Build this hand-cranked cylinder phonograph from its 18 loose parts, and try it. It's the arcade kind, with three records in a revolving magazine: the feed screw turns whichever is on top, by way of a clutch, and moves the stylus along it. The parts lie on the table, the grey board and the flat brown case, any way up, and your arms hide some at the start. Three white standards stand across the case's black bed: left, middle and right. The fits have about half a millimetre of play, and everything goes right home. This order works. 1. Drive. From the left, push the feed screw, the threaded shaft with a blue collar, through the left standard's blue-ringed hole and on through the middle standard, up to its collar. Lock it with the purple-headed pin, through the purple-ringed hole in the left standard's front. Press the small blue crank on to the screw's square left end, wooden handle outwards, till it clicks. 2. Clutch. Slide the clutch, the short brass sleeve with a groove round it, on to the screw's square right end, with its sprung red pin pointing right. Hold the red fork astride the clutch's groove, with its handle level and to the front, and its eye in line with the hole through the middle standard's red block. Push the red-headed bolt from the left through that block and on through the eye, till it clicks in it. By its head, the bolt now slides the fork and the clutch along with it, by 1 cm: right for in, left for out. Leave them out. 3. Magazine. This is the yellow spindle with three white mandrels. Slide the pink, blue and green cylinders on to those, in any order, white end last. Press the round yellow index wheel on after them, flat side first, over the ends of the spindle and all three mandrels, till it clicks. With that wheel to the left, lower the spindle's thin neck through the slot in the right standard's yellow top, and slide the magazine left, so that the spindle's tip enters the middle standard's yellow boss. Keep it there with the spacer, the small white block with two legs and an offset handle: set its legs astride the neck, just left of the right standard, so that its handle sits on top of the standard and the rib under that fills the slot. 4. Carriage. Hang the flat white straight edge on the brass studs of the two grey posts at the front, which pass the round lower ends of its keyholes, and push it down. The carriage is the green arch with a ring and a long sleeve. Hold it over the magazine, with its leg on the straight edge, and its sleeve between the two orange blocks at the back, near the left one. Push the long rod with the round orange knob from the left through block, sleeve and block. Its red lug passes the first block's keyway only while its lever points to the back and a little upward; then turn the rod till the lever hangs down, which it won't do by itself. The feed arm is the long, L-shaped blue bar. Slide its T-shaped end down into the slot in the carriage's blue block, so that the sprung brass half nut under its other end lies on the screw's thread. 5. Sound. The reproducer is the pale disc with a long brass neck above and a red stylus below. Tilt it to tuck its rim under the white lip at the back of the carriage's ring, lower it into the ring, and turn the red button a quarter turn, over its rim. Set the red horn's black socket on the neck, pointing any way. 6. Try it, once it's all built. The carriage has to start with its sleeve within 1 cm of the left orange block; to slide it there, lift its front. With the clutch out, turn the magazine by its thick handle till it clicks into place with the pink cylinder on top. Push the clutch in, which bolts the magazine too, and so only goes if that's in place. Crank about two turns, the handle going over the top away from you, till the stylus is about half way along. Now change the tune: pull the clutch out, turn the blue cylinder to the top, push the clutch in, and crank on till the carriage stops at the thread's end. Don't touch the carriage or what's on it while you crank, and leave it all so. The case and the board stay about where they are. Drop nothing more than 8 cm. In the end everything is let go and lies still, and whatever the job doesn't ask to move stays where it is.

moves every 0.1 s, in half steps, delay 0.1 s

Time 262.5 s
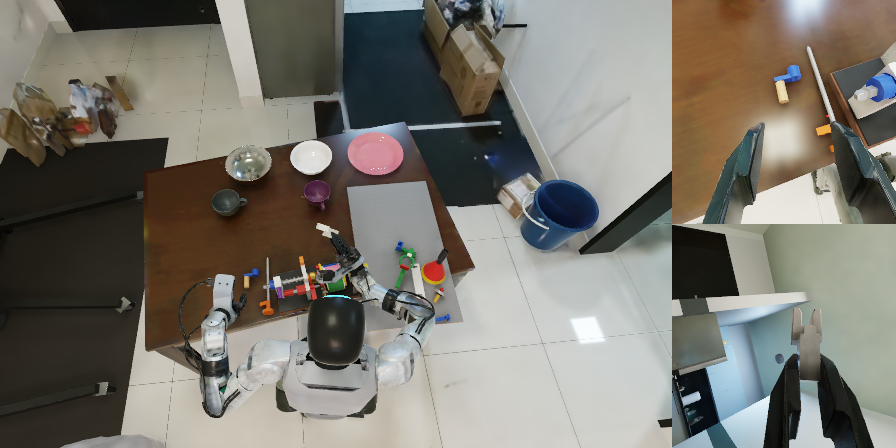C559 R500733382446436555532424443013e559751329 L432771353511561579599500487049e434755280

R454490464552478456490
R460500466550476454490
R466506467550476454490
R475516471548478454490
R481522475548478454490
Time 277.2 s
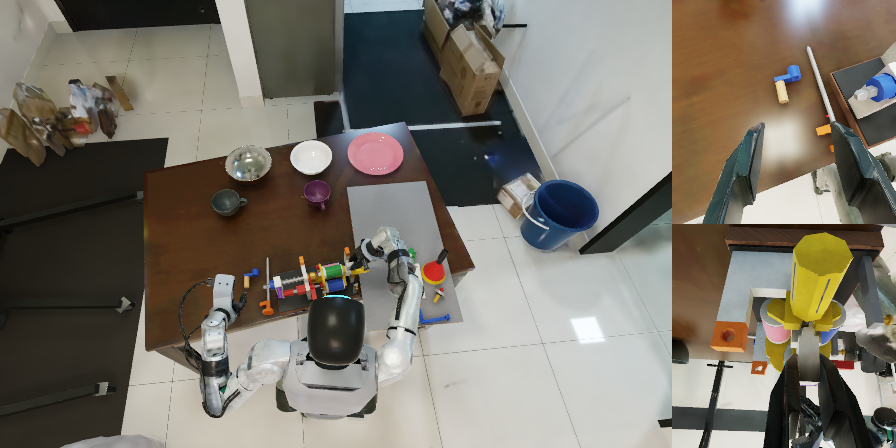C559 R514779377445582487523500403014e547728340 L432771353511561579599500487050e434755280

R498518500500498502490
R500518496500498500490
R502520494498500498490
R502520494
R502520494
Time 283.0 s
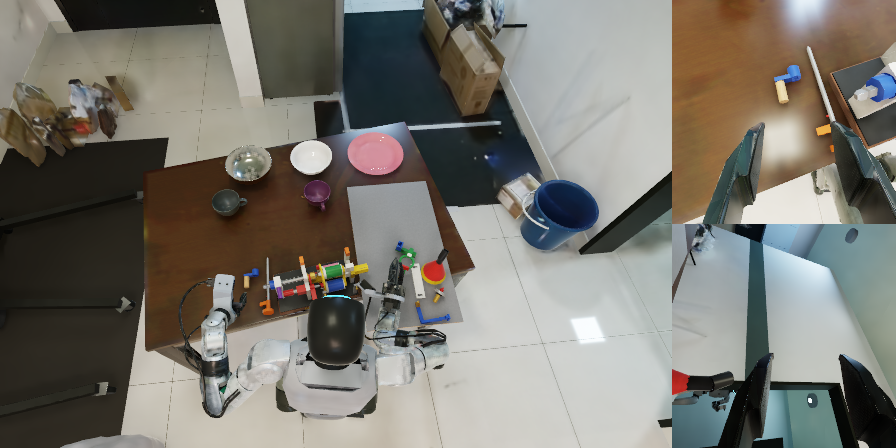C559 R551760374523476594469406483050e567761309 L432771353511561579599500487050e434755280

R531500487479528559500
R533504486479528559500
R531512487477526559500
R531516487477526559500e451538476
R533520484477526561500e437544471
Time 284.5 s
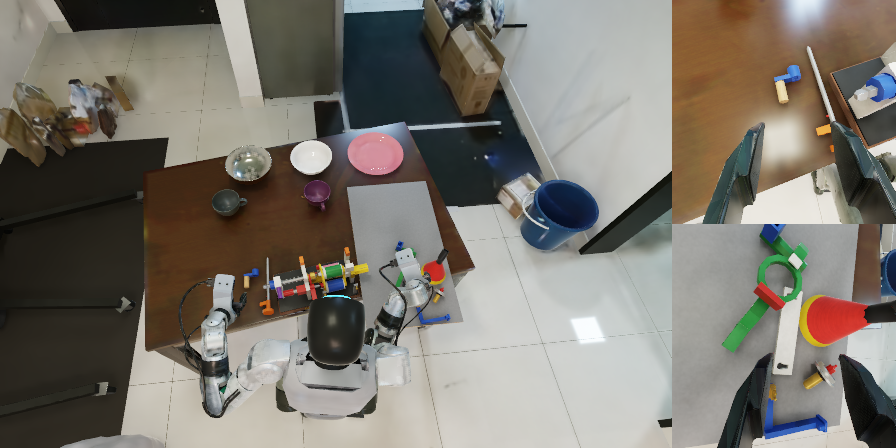C559 R568782369520577561593465513050e533770316 L432771353511561579599500487050e434755280

R529570481494512550500
R523566481496508536500
R514550491501504528500
R506524502503500512500
R504504504
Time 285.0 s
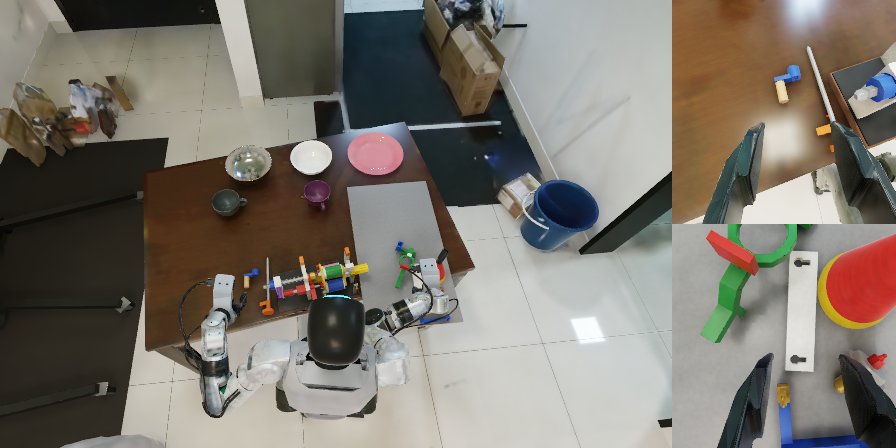C559 R573796366498582557600499505050e532764325 L432771353511561579599500487050e434755280

R502494504
R504490504504500496500
R504488504504500494500
R504488504504498494500
R504490504504498494500
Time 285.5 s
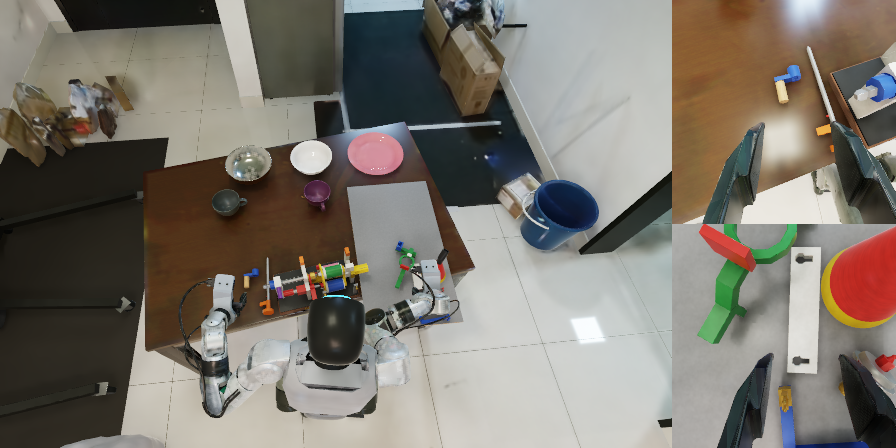C559 R573797366497582557600501505050e532764325 L432771353511561579599500487050e434755280

R502494502
R502496502
hold
hold
hold
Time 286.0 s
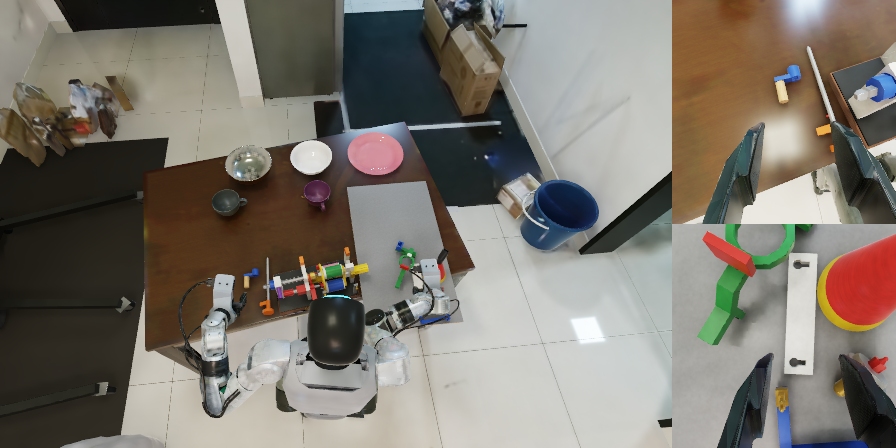C559 R573796366498581558600499505050e532764325 L432771353511561579599500487050e434755280

R500512506
R499524514
R495532518
R495532516
R497528512
R498522510
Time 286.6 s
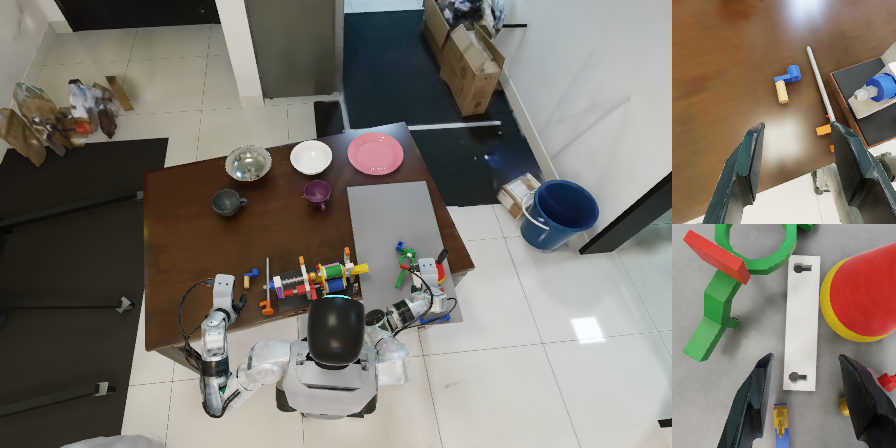C559 R573800369499581558600498505050e533765325 L432771353511561579599500487050e434755280

R498520508
R498520506e508508492
R496518506e508508492
R496516510
R494510510
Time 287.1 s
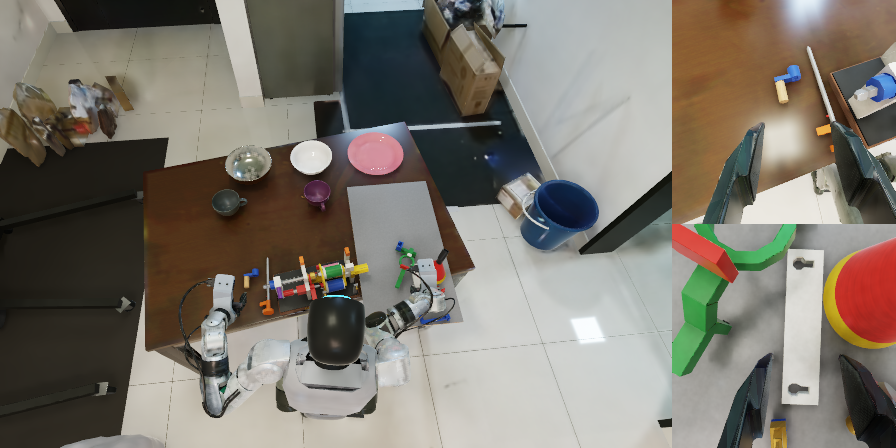C559 R573804371499582558600498505050e534766324 L432771353511561579599500487050e434755280

R498506504
hold
hold
hold
hold
R498502500500500502466
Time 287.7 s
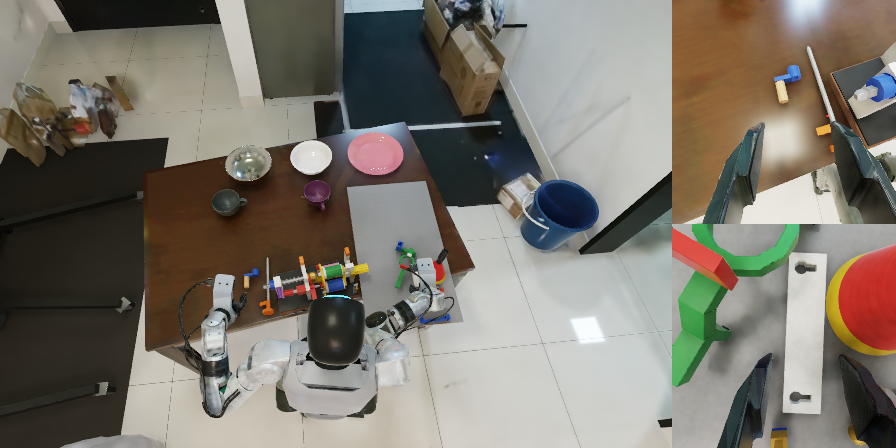C559 R573805371498582558600498505050e534766324 L432771353511561579599500487050e434755280

R498502500500500502466
R500500500502500502480
R500500500500500502489
R500500500500500500489
R500502500500500500489
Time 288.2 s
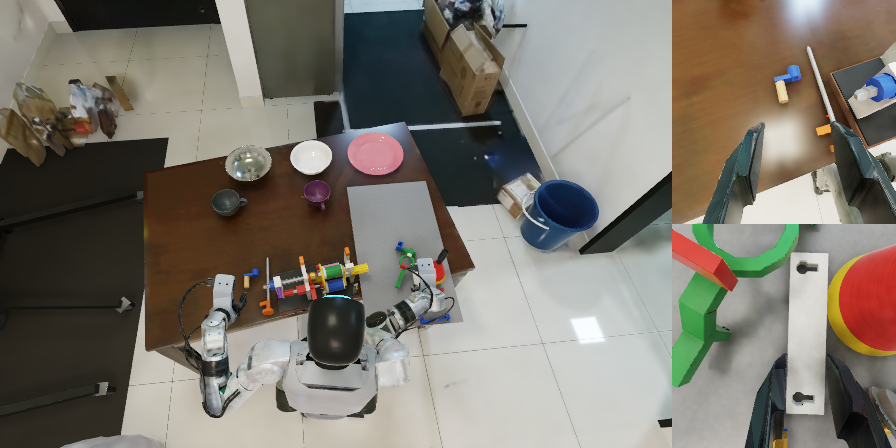C559 R573805372498581558600499505028e534766324 L432771353511561579599500487050e434755280

hold
hold
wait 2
R500480500
R500460500
R502428496506494494490
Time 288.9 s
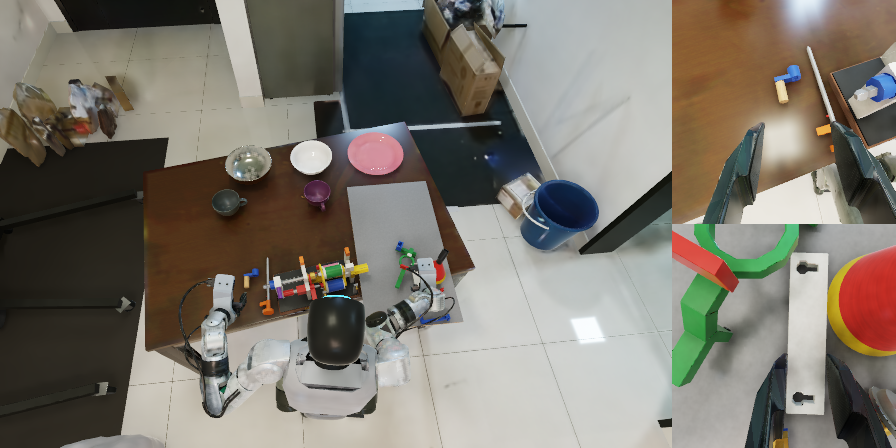C559 R573804372497581558600500505028e534766324 L432771353511561579599500487050e434755280

R506406496513488487490
R496394494529476475490
R496422496523478481490
R490412492531470477490e621554390
R476404491535460474490e625550382
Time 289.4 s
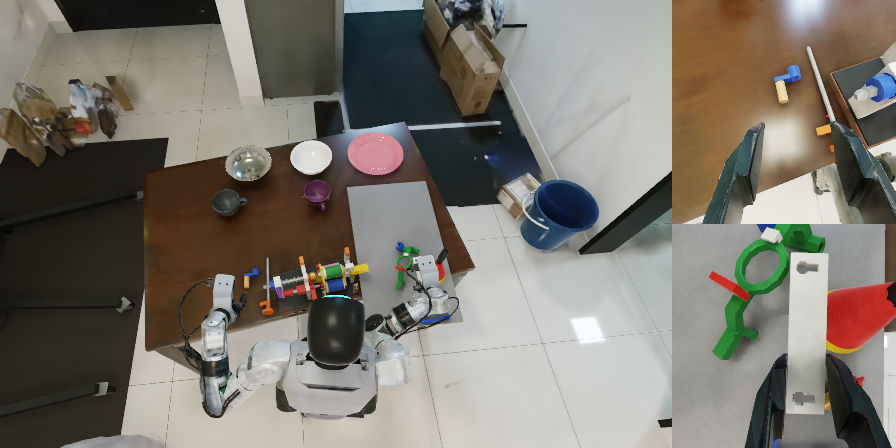C559 R575788369502573568598486512028e535767320 L432771353511561579599500487050e434755280

R424404499541440476490
R398418509549436484490
R447422482551452470490
R451436476550456466490e505512424
R451444474552456464490e508508418
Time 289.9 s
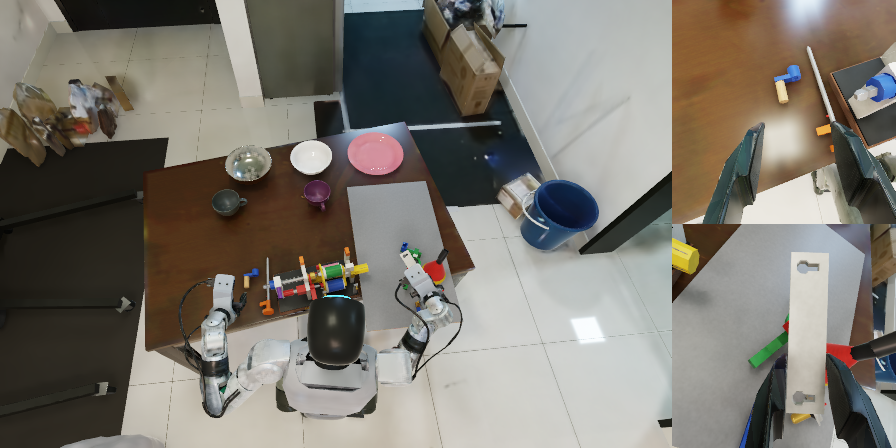C559 R565771366486551585583459538028e548775301 L432771353511561579599500487050e434755280

R439456475552454466490
R431460477554452465490
R433476473552456466490
R431490469550456464490
R422508467550456466490
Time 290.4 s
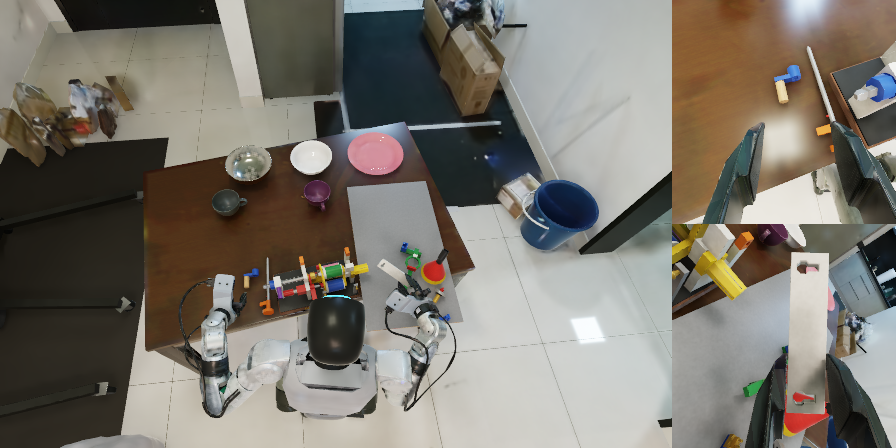C559 R551765361465524590553426541028e546776286 L432771353511561579599500487050e434755280

R414518466550454466490
R408536464549454466490
R406550462546456462490
R402568460544458464490
R400578460543458466490
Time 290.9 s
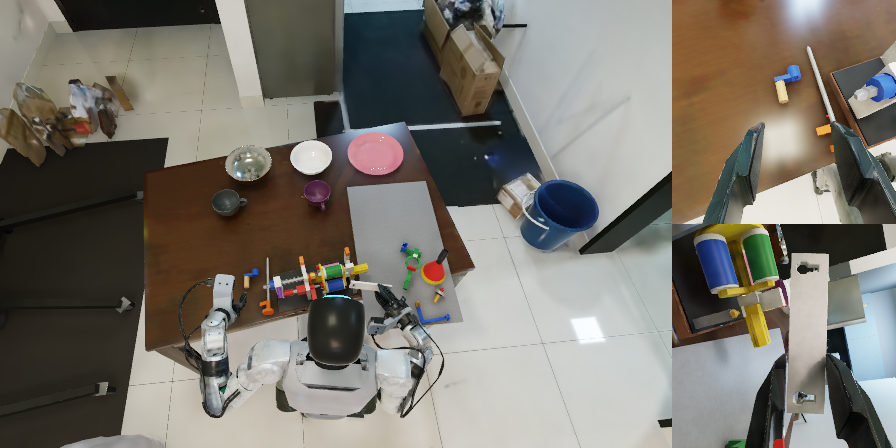C559 R531771356439503579521404520028e542776283 L432771353511561579599500487050e434755280

R414586468531466471490e471504521
R429592473517472475490
R458570500505486482490
R473538525502496490490
R491512524
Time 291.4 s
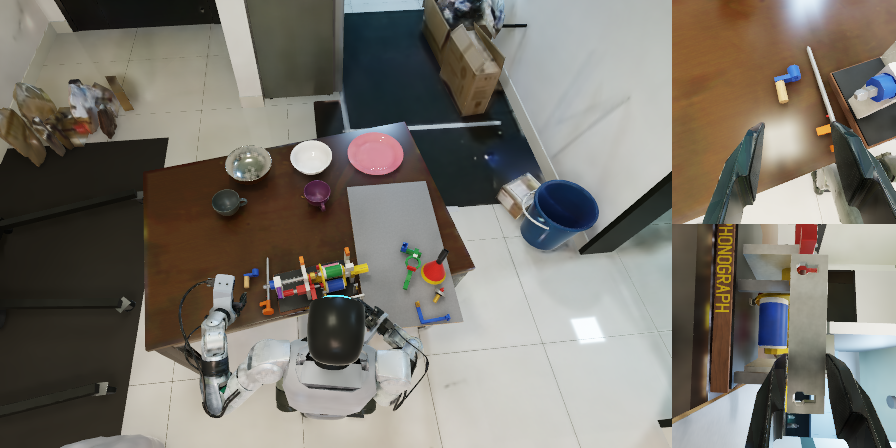C559 R514785353423500564501400501028e538777287 L432771353511561579599500487050e434755280

R501508512e512500497
R504506500e516498489
R504498500
R502496500
R504498498
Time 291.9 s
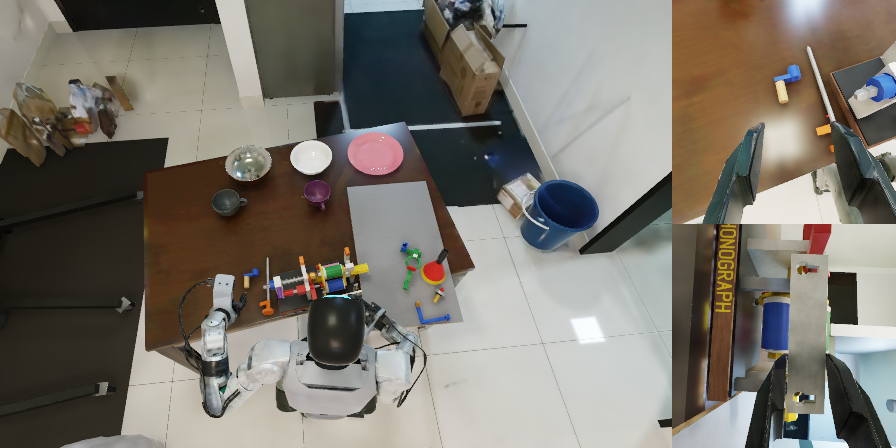C559 R513786355423501564500400501028e540777288 L432771353511561579599500487050e434755280

R506500498
R504500500
hold
hold
hold
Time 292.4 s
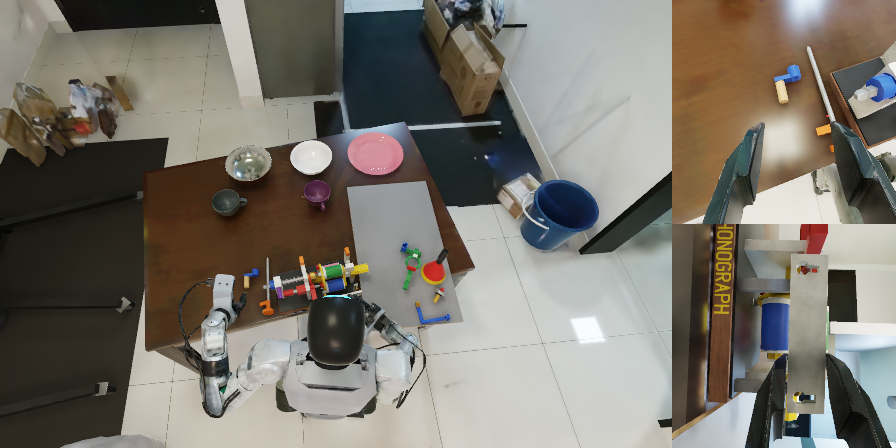C559 R513786355424500565501400502028e540777288 L432771353511561579599500487050e434755280

hold
R500500504
R500500506
R500500510
R499500512e522498501
R499502512e526498499
R494500510
R490500510
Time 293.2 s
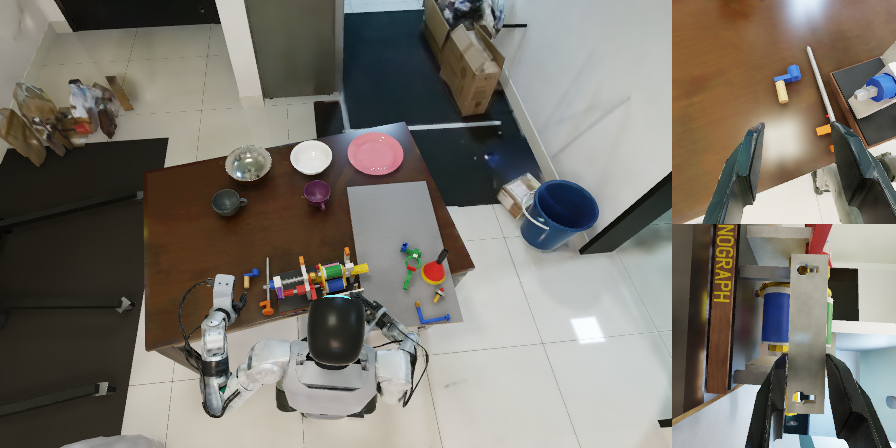C559 R514786357424501565500400502028e543776288 L432771353511561579599500487050e434755280

R495500512
R495498514e518498507
R495500512e520496505
R493498514
R493500516
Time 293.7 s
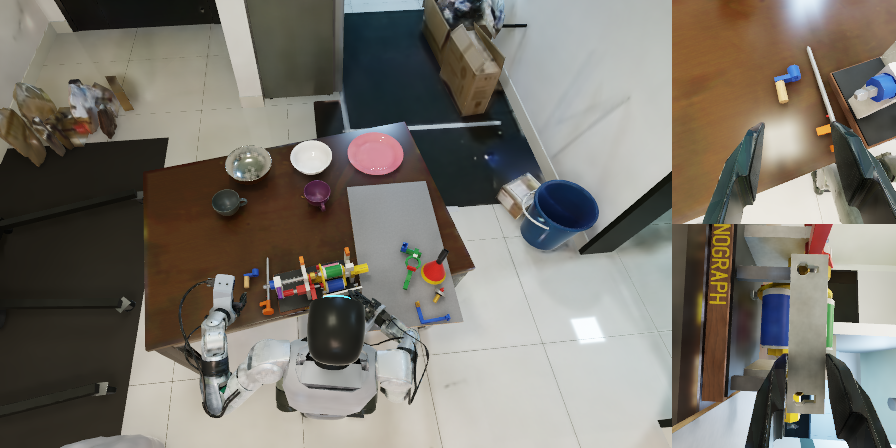C559 R513786359423501564500400502028e545776289 L432771353511561579599500487050e434755280

R497496518
R501496514502502500490
R500496508
R500496506e510498500
R500498506e510498500
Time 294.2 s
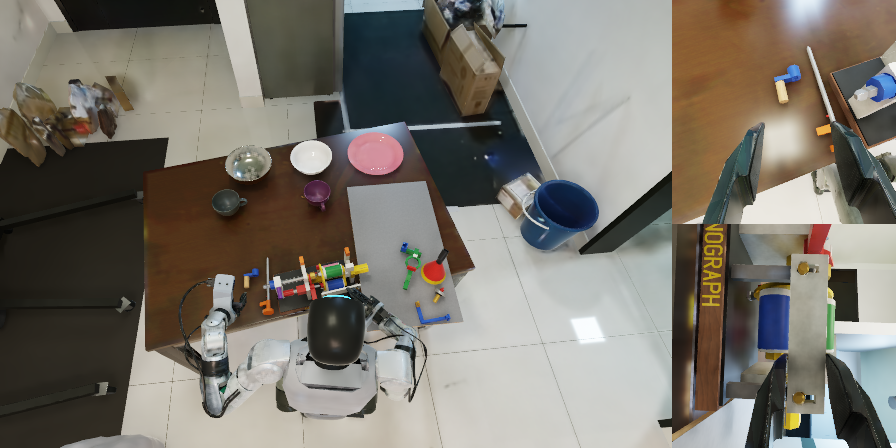C559 R512786361424500565501400502028e545776291 L432771353511561579599500487050e434755280

R500496504
hold
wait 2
R500500500
R500504500
R500506498
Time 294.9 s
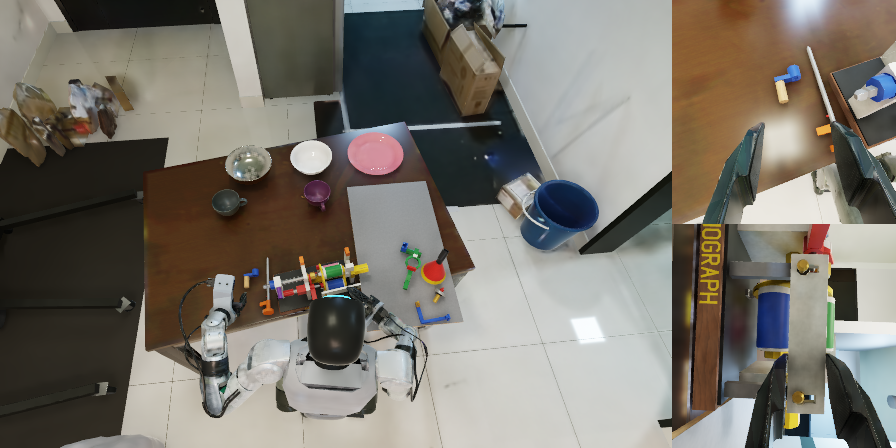C559 R512786361424500565502400501028e546776291 L432771353511561579599500487050e434755280

R500510498
R500512498
R500516498
R500518498e518496499
R500518498e520494499
